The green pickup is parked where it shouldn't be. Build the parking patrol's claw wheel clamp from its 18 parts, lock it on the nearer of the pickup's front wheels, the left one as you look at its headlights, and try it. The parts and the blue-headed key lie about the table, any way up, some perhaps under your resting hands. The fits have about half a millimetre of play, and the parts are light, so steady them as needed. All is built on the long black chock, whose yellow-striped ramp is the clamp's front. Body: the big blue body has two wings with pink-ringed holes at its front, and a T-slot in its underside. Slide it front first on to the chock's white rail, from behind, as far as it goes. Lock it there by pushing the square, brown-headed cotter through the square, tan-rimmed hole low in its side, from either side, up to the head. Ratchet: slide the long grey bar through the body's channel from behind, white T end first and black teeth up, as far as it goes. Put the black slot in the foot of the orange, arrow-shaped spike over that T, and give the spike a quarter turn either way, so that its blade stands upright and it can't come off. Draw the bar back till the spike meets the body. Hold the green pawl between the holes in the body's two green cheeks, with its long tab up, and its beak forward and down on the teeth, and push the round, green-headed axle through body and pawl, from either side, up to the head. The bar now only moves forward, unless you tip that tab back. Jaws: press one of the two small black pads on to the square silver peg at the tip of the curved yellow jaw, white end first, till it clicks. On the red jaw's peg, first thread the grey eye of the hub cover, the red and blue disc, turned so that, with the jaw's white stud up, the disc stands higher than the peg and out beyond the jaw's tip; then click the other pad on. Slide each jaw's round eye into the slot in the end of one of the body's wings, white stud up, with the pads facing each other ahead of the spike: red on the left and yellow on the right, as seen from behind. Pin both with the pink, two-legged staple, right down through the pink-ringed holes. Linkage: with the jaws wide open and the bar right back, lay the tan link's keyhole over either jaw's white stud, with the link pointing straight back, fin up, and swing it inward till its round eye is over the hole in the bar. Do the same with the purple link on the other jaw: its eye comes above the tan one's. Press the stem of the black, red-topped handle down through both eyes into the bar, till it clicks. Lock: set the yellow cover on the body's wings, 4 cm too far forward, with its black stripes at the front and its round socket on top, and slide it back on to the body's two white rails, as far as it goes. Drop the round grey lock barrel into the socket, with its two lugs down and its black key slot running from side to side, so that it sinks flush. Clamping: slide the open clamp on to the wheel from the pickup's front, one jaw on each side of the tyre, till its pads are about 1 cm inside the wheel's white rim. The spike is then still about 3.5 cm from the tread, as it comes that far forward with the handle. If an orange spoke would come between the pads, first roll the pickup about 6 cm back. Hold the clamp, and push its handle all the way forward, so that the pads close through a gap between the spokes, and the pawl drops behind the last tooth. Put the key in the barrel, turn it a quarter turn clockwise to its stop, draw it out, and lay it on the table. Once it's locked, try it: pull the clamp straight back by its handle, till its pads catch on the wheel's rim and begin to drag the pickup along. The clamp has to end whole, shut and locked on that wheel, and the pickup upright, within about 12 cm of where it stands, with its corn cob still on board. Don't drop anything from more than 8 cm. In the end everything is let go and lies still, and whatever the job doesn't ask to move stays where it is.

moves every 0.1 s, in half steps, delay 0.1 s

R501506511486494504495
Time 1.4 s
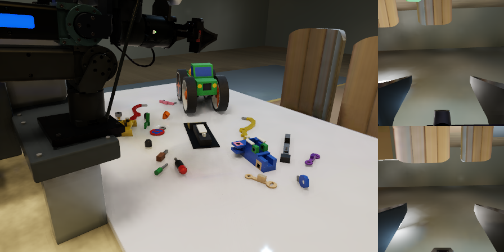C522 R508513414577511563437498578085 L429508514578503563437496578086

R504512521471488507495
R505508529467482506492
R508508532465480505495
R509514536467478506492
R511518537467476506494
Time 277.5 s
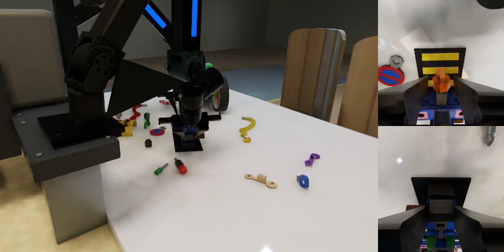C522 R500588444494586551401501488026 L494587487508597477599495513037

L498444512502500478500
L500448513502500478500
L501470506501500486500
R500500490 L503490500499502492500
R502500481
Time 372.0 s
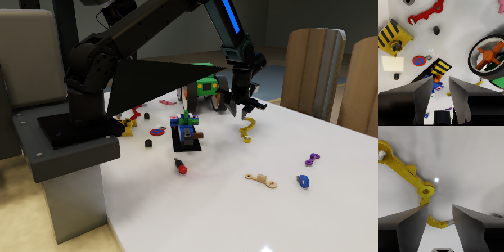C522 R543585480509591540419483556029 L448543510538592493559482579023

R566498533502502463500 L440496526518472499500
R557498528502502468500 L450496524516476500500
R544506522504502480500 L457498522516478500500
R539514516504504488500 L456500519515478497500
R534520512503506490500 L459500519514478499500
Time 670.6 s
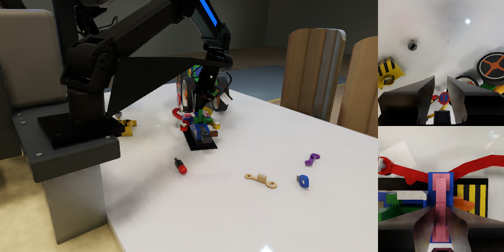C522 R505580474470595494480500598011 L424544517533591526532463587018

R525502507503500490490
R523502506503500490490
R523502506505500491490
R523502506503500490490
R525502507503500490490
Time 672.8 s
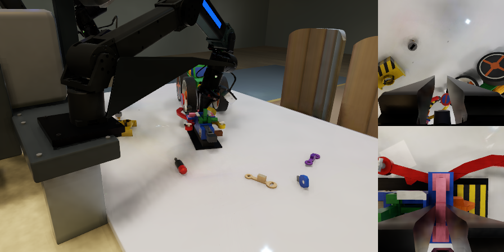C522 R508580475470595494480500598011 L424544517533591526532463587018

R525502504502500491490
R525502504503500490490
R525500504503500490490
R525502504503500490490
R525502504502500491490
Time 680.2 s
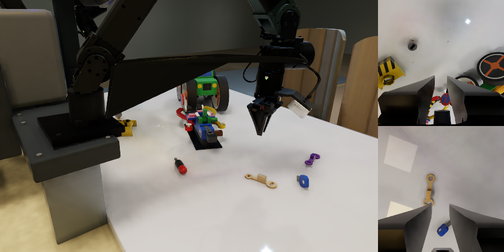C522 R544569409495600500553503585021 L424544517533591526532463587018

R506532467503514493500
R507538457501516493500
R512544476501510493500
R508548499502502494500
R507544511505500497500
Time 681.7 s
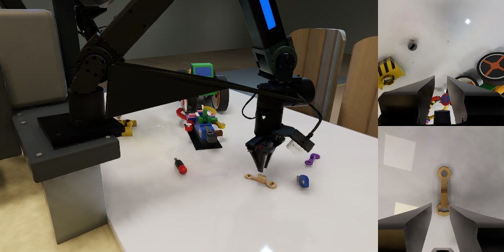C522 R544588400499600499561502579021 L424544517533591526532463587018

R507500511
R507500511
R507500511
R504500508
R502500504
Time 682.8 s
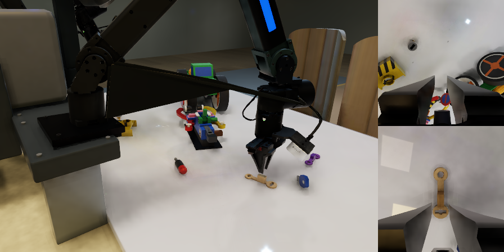C522 R544590401500600501561500579021 L424544517533591526532463587018

R502520501
R503516503
R503514503
R502514501
R502514501
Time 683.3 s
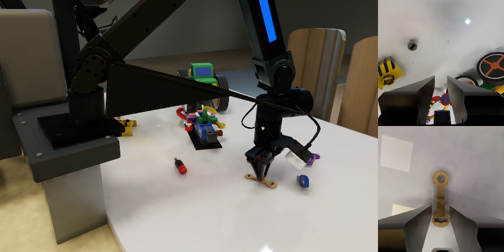C522 R545595401500600501561500579021 L424544517533591526532463587018

R502512501
R502506501
hold
R502500501500500500478
R500500500500500500478
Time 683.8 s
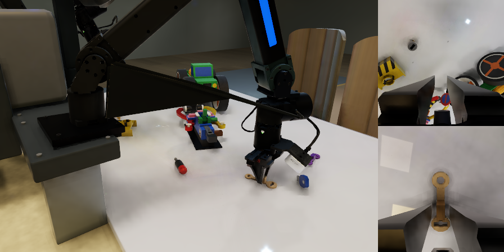C522 R545597401500600501561500579015 L424544517533591526532463587018

R500500500500500500491
R500500500500500500491
R499500502500500500491
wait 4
R500474503500496500491
R501448506500492500491
R500450516500476500491
R498468524500464500491
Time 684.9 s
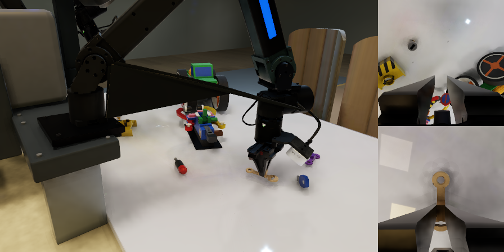C522 R545592402500600501559499581009 L424544517533591526532463587018

R495484529499456502491
R499484530498454499491
R502484530498454499491
R501486527498454499491
R501486527498454499491
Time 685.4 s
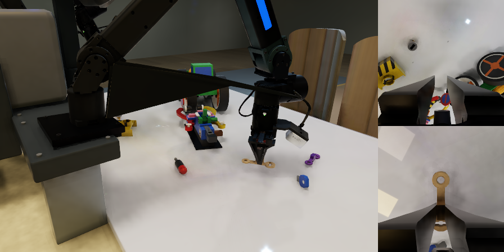C522 R544588409500600501529499596009 L424544517533591526532463587018

R500486526498454499491
R499486527498454499491
R499486527498454499491
R499486527498454499491
R499486527498454499491
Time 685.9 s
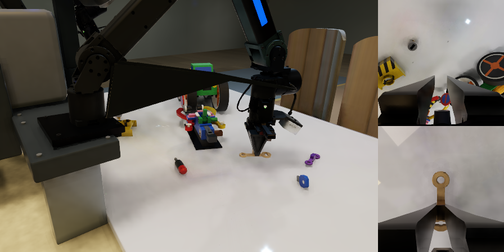C522 R544586416499600501494499600009 L424544517533591526532463587018

R497486529498456499491
R497486529498456499491
R495488529498454499491
R494488526498454499491
R493488528498454499491
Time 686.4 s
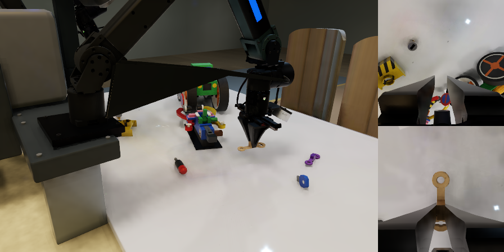C522 R542584423500600501460499592009 L424544517533591526532463587018

R495486529498454499491
R493486531500454500491
R492486529500454500491
R490488528499454502491
R490488528499454502491
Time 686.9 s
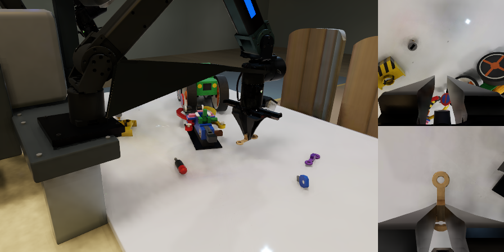C522 R540581430500600500431500572009 L424544517533591526532463587018

R489488530500454500491
R487490528500454500491
R489488530500454500491
R489486530500456500491
R487488528500456500491
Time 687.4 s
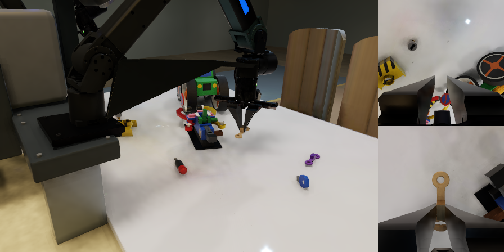C522 R538579437500600499410500544009 L424544517533591526532463587018

R485488529499454502491
R486488530500454500491
R485488529500454500491
R483488527499454502491
R485486529499454502491
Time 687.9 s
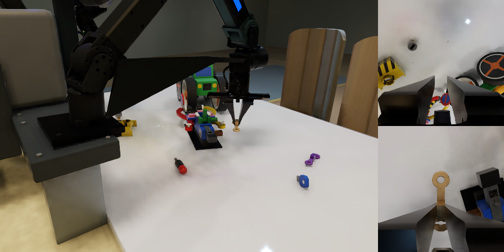C522 R534577444500600499401501510009 L424544517533591526532463587018

R483488527500454503491
R480488525500454503491
R480490525500456503491
R481492526500460503491
R486494520502470501491
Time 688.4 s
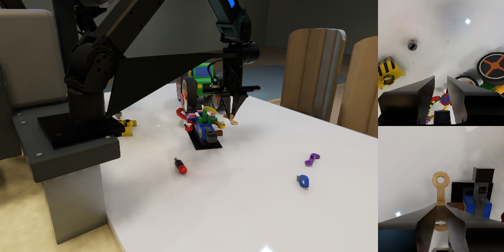C522 R531574450500600499403500476009 L424544517533591526532463587018

R490504510502480501491
R493510505500488503491
R495514506500490503491
R494514508502490501491
R497512510503490500491
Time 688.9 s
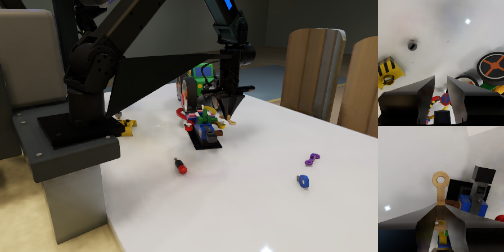C522 R529576452500600498407499464009 L424544517533591526532463587018

R497510507502492501491
R497508503
hold
hold
hold
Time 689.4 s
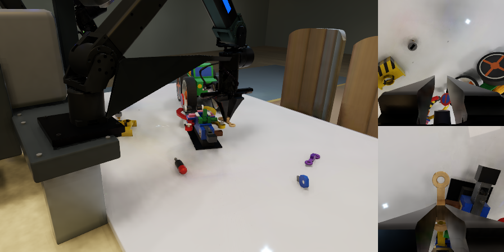C522 R529578453500600498408500460009 L424544517533591526532463587018

hold
hold
hold
hold
hold
hold
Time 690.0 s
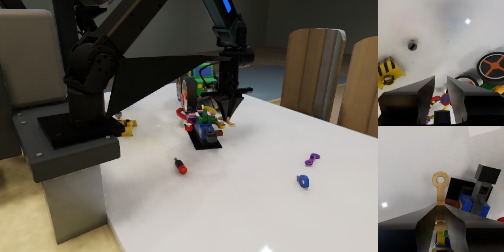C522 R529577453500600499409499460009 L424544517533591526532463587018

hold
R500502500501500498491
R498504499
hold
hold
hold
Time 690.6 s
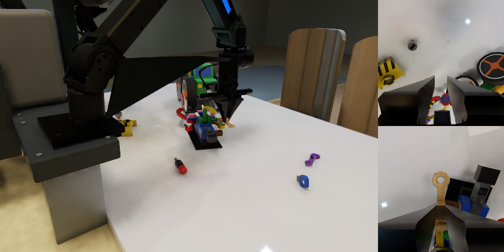C522 R528578453500600499409499460009 L424544517533591526532463587018

hold
hold
hold
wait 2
R502504501500502497491
R502506501
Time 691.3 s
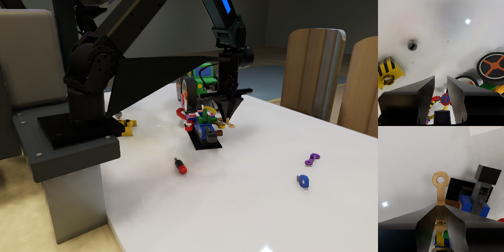C522 R528578453500600499409500460009 L424544517533591526532463587018

R501506498
R501504498
hold
hold
hold
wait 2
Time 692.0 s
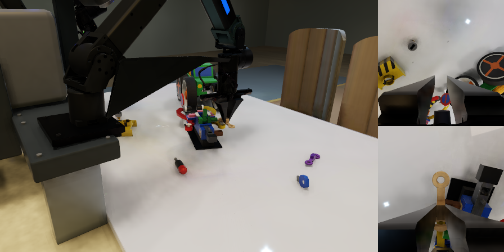C522 R528579453501600500408501460009 L424544517533591526532463587018

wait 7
R500502500
R500506500
R500506500
hold
hold
hold
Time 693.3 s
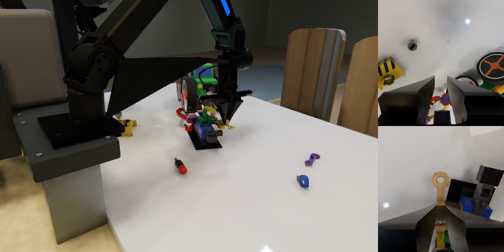C522 R529580453501600499408501460009 L424544517533591526532463587018

hold
hold
R500502500
R500506500
R498506499
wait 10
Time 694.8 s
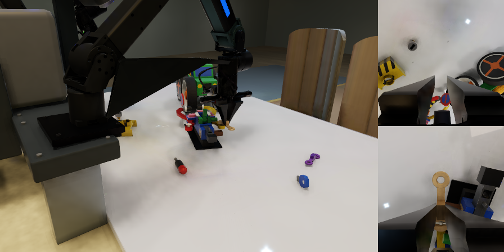C522 R528581453501600499408501460009 L424544517533591526532463587018

hold
hold
R500502500
R500504500
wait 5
R500506500
R500510500
R500510500
R500508500
R502504501
hold
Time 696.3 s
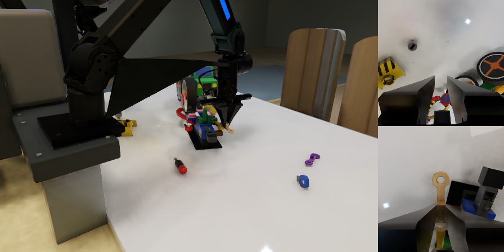C522 R528582453501600499408501460009 L424544517533591526532463587018

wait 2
R500498500
R500492500498500499491
R496492499498512499491
R493494499500524497491
R490494497501532498491
R490494497501534498491
R488494498500534500491
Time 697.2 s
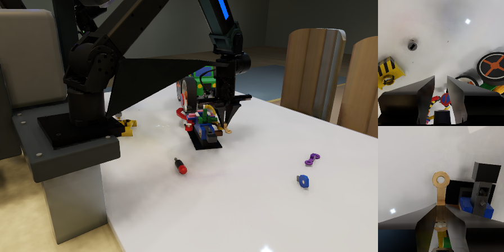C522 R527582452501600499404501474009 L424544517533591526532463587018

R488494498500534500491
R488494498500534500491
R487494500500534500491
R487494500500534500491
R487494500500534500491
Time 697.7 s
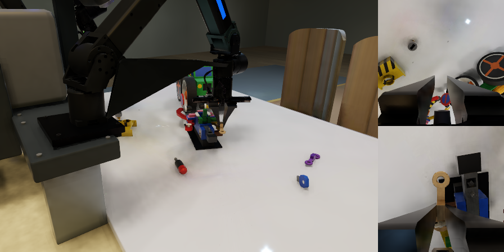C522 R524582452500600498400500500009 L424544517533591526532463587018

R487494500500534500491
R489494501501534498491
R489494501501534498491
R487494503500536500491
R487494503500536500491
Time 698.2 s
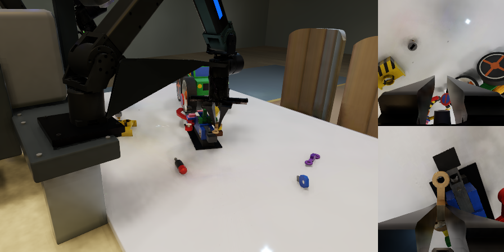C522 R521582451500600498403500525009 L424544517533591526532463587018

R487494503500534500491
R493494502500522500491
R497494500501510498491
R499494502
R500494500
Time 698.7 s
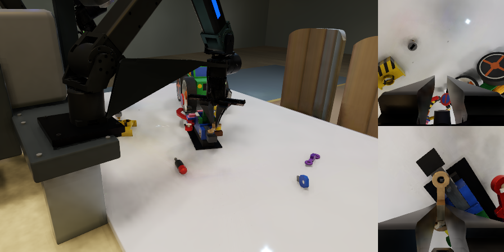C522 R519582452499600498409500542009 L424544517533591526532463587018

R502494501
R502494501
R502494501
R502494501
R502494501
R502494501
R502494501
R503496500
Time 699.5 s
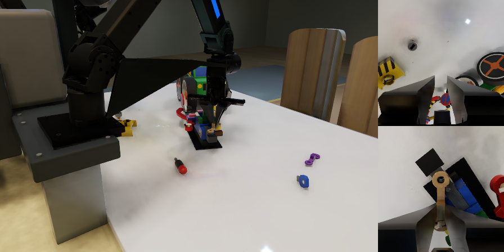C522 R519582452499600498409500542009 L424544517533591526532463587018

hold
hold
R501498498500500500514
R501498498500500500512
R500498500500500500509
hold
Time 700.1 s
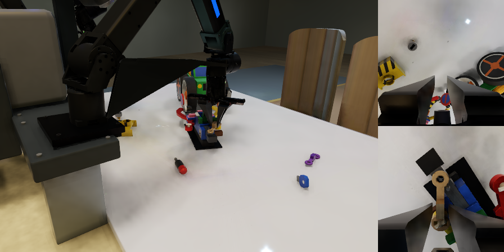C522 R519582452500600498409501542020 L424544517533591526532463587018

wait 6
R503476500
R503450500
R533458501504504498500
R562482499508508499500
R569500494507508501500
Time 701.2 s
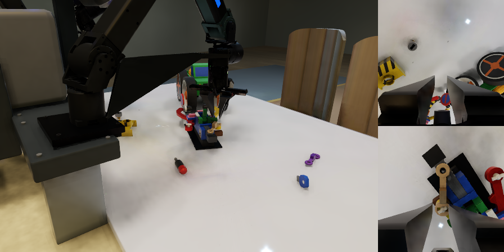C522 R523575453500600500410500544020 L424544517533591526532463587018

R567508490506506499500
R564510490506504499500
R570512490508506499500
R572514484510506498500
R572514481508506496500
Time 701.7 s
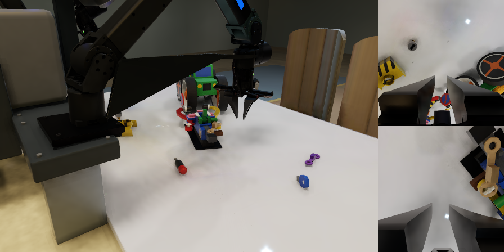C522 R540575450502600507414498551020 L424544517533591526532463587018

R572514481508504496500
R572512478508504496500
R570512474508504496500
R568512470508504496500
R566514466508504496500
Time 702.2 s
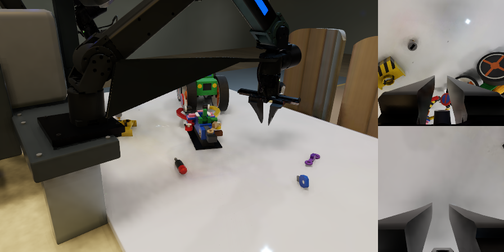C522 R558577444506599513417497556020 L424544517533591526532463587018

R565514465507506495500
R565514465507506495500
R564512462507504495500
R560512458507504495500
R555512457507504495500
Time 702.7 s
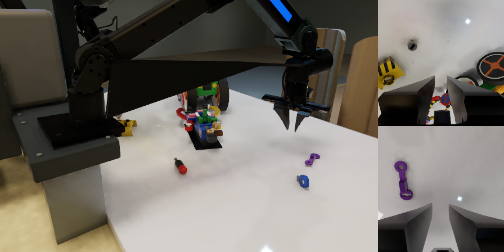C522 R574578435511598518420498561020 L424544517533591526532463587018

R534512474
R528520481503500497500
R527526486503500497500
R529526483503500497500
R528522481504502495500
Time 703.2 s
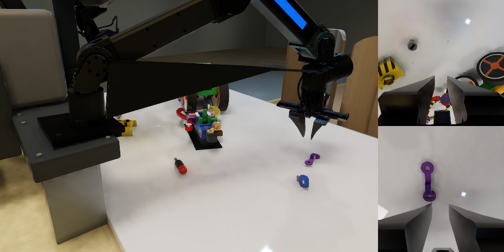C522 R582581429514597520422498563020 L424544517533591526532463587018

R517516488
R510518500
R505524507
R504526508
R502524507
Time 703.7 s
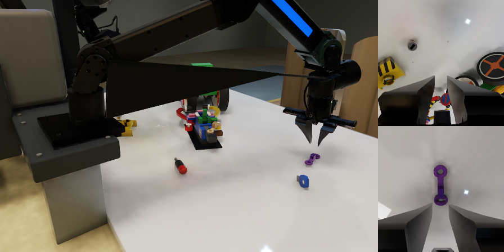C522 R585584426516596521423499564020 L424544517533591526532463587018

R505522507
R505522507
R503518505
R503512505
R503508505
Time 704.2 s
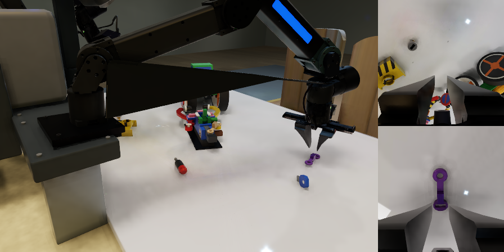C522 R586588426516596521423499564020 L424544517533591526532463587018

R501508506
R499510504
R500510503
R500510503
R500510503
R500510503
R500510503
R500508503
R500508503
R500508503
R500508503
R502520504
R503528505
R503530505
R503522505
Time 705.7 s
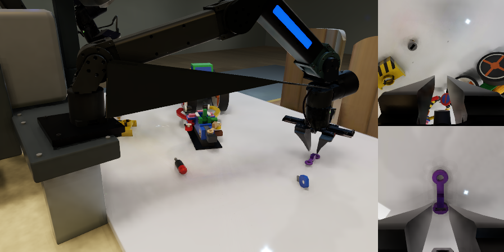C522 R586591427516596521423499564020 L424544517533591526532463587018

R503516505
R503516505
R503518505
R503518505
R503514503
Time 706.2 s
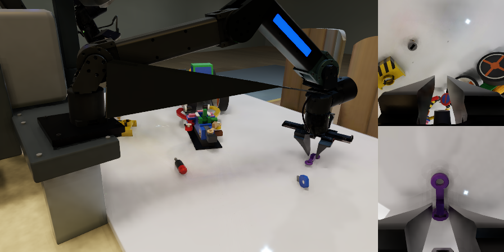C522 R587595428516596522423499563020 L424544517533591526532463587018

R502508501
R502504501
R502504501500498500479
R500504500500498500479
R497504500499500502491
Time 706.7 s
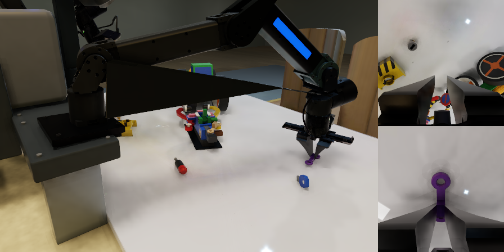C522 R588596428517596522423499563009 L424544517533591526532463587018

R497504500500500503491
R497504500500500500491
R496504499
R497504500
R497504500
